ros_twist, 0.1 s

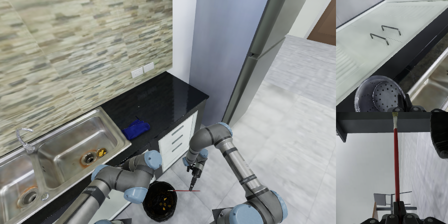R 264 -161 -385, -85 53 0, -1 -1 -100, 5. L 273 265 86, 19 67 -71, -23 74 63, 6. Camera -53 5 872, 68 -3 -73, -8 -100 -3

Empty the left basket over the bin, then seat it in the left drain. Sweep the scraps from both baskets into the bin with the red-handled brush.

right_twist: {linear: {x: 0.000, y: 0.000, z: 0.000}, angular: {x: 0.00, y: 0.00, z: 0.00}}
right_gripper: {position: 0.000}
left_twist: {linear: {x: 0.001, y: -0.005, z: -0.001}, angular: {x: 0.00, y: 0.00, z: 0.00}}
left_gripper: {position: 0.000}
